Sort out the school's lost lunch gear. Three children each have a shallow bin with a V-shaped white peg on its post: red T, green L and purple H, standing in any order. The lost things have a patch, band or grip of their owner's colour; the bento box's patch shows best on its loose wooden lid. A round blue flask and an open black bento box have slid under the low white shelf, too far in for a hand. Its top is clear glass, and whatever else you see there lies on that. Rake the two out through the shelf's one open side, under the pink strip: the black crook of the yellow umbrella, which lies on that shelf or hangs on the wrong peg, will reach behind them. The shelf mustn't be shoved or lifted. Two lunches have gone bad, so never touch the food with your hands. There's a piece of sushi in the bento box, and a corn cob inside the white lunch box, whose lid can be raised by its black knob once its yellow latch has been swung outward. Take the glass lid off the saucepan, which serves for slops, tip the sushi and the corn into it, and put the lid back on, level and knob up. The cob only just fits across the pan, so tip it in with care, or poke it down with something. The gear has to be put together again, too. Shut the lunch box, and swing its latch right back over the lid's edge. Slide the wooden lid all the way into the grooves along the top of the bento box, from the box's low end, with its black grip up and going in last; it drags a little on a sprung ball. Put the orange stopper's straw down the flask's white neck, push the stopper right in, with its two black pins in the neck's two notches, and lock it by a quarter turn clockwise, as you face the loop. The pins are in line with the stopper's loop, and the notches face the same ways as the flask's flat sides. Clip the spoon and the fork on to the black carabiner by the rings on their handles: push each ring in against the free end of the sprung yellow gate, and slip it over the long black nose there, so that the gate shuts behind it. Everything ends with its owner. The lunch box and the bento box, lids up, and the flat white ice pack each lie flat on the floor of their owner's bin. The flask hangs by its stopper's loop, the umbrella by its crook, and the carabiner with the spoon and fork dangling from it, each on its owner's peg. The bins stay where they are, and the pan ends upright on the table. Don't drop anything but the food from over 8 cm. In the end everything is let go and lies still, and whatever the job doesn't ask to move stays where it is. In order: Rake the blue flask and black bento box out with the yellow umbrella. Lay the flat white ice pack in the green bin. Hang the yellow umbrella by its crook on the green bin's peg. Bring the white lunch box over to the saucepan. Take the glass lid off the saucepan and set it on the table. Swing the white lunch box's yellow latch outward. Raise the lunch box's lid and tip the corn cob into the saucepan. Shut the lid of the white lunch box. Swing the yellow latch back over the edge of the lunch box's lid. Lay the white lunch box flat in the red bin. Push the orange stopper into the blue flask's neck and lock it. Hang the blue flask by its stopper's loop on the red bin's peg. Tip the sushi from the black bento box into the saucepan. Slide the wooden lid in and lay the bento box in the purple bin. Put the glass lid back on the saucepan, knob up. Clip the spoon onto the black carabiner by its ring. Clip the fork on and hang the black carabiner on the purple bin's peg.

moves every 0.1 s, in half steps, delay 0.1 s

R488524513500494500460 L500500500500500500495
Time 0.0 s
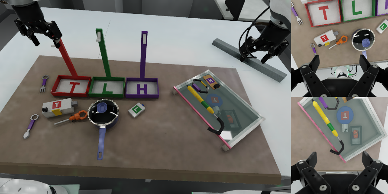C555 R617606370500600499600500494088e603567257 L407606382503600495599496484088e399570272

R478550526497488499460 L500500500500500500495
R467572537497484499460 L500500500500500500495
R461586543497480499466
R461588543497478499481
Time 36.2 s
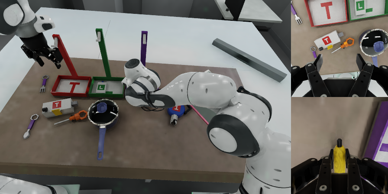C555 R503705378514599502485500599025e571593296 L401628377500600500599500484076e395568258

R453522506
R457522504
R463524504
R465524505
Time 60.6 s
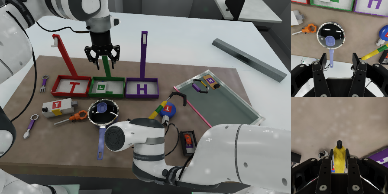C555 R505681327524585546422489561025e584568252 L462625375501598480599502514060e410575283

R483478511521450487490 L511496496499496496500
R486476512521450487490 L509498496
R487474512523450487490 L506498498
R489472511523452488490
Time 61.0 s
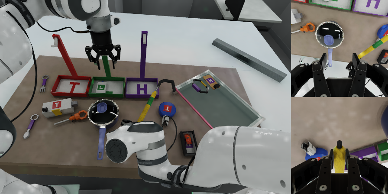C555 R500679332517579560409489540025e584568252 L464625374503598480599501516060e410575283

R491470510523452488490
R492468512523452487490
R496468512523452487490
R502474506517464489490
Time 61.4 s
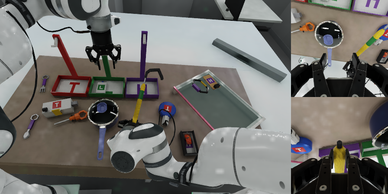C555 R495676336505571571402491517025e585568251 L464625374503598480599500516060e410575283

R506476504516470491490
R507478501514472492490
R505476502514472492490
R510480498510478494490
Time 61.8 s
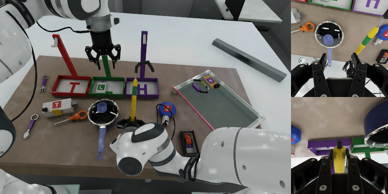C555 R492675338497565576400495501025e585568251 L464625374503598480599500516060e410575283

R510480498510478494490
R507478497510478494490
R509478496510480494490
R513480495509484494490
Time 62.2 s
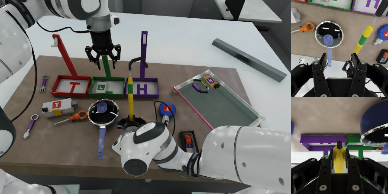C555 R491674340491562578400497491025e586568251 L464625374503598480599500516060e410575283

R514482492507486497490
R515484490506490498490
R519484488504492499490
R518486486
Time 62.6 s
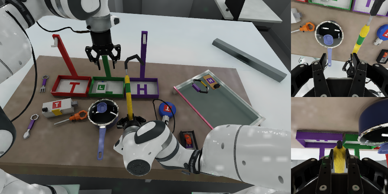C555 R490673341488560579401499486025e586568251 L464625374503598480599500516060e410575283

R520486486
R520486486
R519484488
R514482492
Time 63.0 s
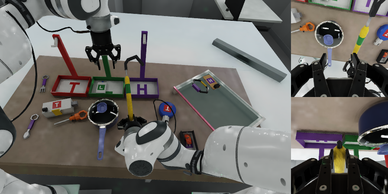C555 R491673340487560579401499484025e586568250 L464625374503598480599500516060e410575283

R507484497
R502492499
hold
R494506502
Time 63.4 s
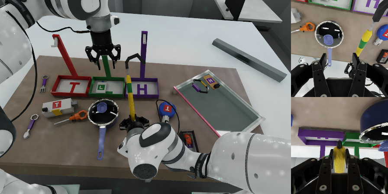C555 R493670339486558580401500483025e588567246 L464625374503598480599500516060e410575283

R494508502
R494506502
R494506502
R494506502
R494506502
R494506502
R494506502
R493504503
R493502503
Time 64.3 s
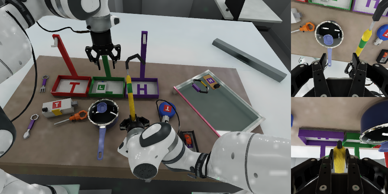C555 R493671339487559580401500483025e588567246 L464625374503598480599500516060e410575283

R494500502
hold
hold
hold
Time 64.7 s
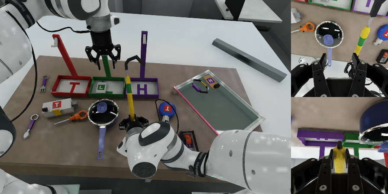C555 R492671339486559580401499483025e588567247 L464625374503598480599500516060e410575283

hold
hold
hold
hold
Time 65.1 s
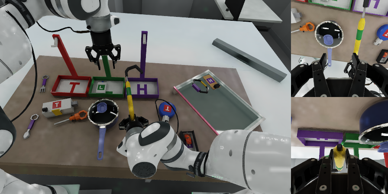C555 R492671339486559580401499483025e588567247 L464625374503598480599500516060e410575283

hold
hold
R510490472
R519480445
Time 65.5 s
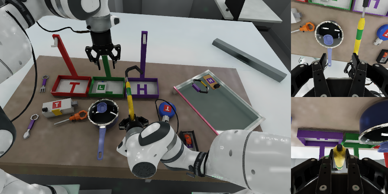C555 R492671339486559579401499483025e588567246 L464625374503598480599500516060e410575283

R527470418
R530468423
R542458416506500500490
R549456413507502501490
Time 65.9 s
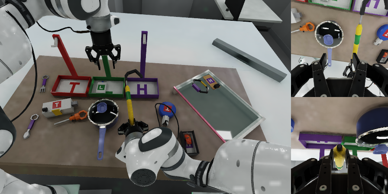C555 R492670332487561578401499483025e590567241 L464625374503598480599500516060e410575283

R550458411506502500490
R550464409
R553470412504502500490
R552494425500502500490
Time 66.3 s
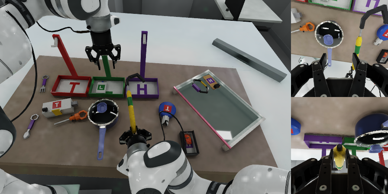C555 R495666320486562578401499483025e597567230 L464625374503598480599500516060e410575283

R551514439495504498490
R545546456488504498490
R539570469483506496490
R529562482486504497490
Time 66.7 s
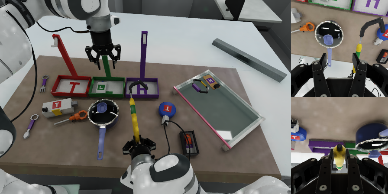C555 R500669311488565575401500484025e602568225 L464625374503598480599500516060e410575283

R520576481480504497490
R513588478476504499490
R510578481478504500490
R509580484481504501490
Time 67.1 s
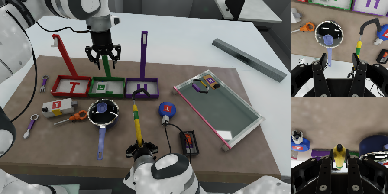C555 R503678309490571570401501485025e600568228 L464625374503598480599500516060e410575283

R507580486486506501490
R505576491490504502490
R502572495
R499554496
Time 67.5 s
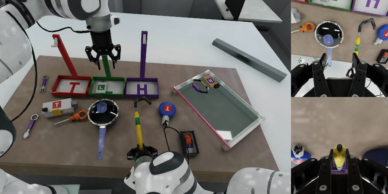C555 R504689307492576565401501487025e595567234 L464625374503598480599500516060e410575283

R495544498
R491536499
R489530500504500505490
R489526500
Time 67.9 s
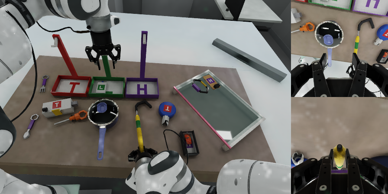C555 R505696307493577563401501487025e591567239 L464625374503598480599500516060e410575283

R490522502
R492522501
R493524503
R494522502
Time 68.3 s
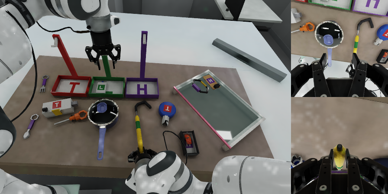C555 R505698306492577564401501487025e589567242 L464625374503598480599500516060e410575283

R494520502
R494518502
R494514502
R494512500
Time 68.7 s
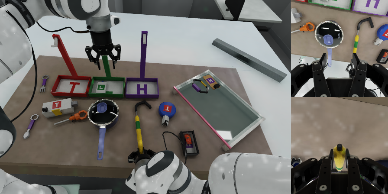C555 R505700306493577564401501487025e587567244 L464625374503598480599500516060e410575283

R494508500
R494508502
R494506502
R494506502
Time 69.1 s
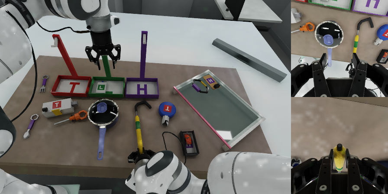C555 R504701306493577564401501487025e587567245 L464625374503598480599500516060e410575283

R494506502
R496504501
hold
hold
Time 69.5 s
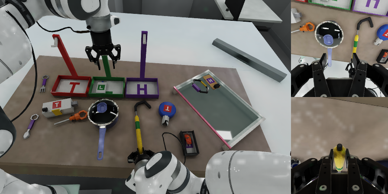C555 R504702307492576565401500487025e586568246 L464625374503598480599500516060e410575283

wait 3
L512528493493500499500
L525554486486502497500
L537578479479502496500
L545594473477502496500
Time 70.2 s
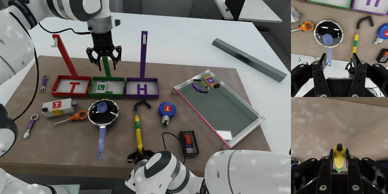C555 R504702307492576565401500488025e586568246 L465628374504597477599500516060e411575285

L546598469475502497500
L547596466475500497500
L547592466477500496500
L545590467477498496500
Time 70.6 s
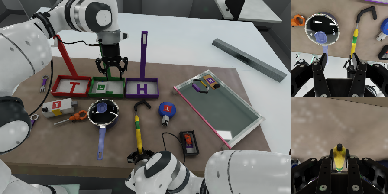C555 R504702307492576565401500488025e586568246 L471641371504593464599501514060e414579291

L545590467479498496500
L545590467479498496500
L547592466479498496500
L548592468479498496500
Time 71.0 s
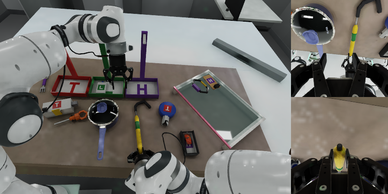C555 R504702307492576565401500488025e586568246 L477654367505588453599501513060e417583297

L548592468479498496500
L548592470479498496500
L548592470479498496500
L549590472478498494500
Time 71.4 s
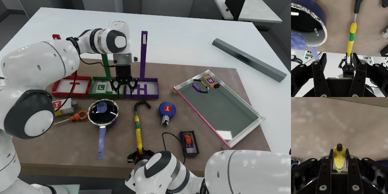C555 R504702307492576565401500488025e586568246 L483668363506582443599501512060e420588303

L550588474478498494500
L551586477478498494500
L555584480478498494500
L555584482478498494500
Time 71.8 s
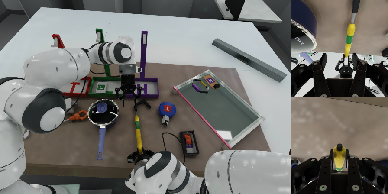C555 R504702307492576565401500488025e586568246 L489681358507574433599501512060e423595309

L551574486481498495500
L546572481483498496500
L543568474483500496500
L536556466488500496500
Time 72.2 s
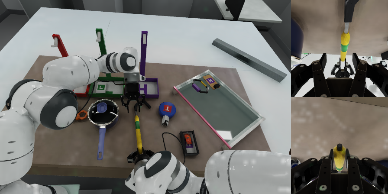C555 R504702307492576565401500488025e586568246 L494694355508567426599501512060e427604315

L529546460492498497500
L524536458
L518530458
L511520463
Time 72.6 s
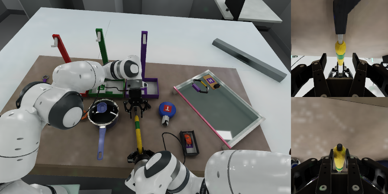C555 R504702307492576565401500488025e586568246 L498702351508563423599501511060e430609317

L506516461
L504512462
L502510462
L501506465
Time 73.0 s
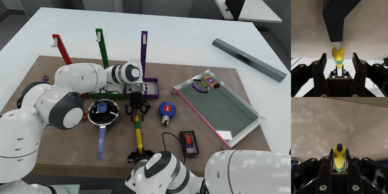C555 R504702307492576565401500487025e586568246 L499706348508563422599501511060e430609317

L501502465
L500500468
L499500466
L499498470
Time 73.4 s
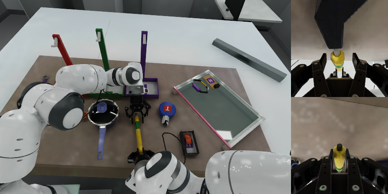C555 R504702307492576565401500487025e586568246 L500708346508562422599501511060e430609316

L499496470
L500494472
L499492475
L499492477
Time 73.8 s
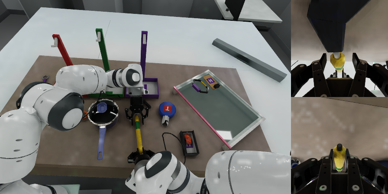C555 R504702307492576565401500487025e586568246 L500709344508562422599501511060e431608316

L498490479
L499490481
L499490481
L499490481
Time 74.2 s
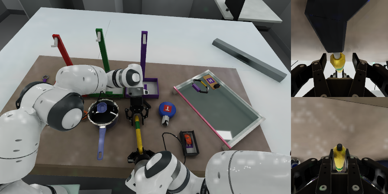C555 R504702307492576565401500487025e586568246 L500709344508563422599501511060e430607315

L496490480
L492494480
L490502480
L491508484
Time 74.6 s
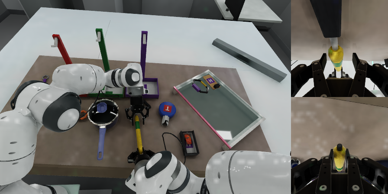C555 R504702307492576565401500487025e586568246 L501707343510564424599499512060e430604314

L496510491
L499508498
L501504504
L503502507
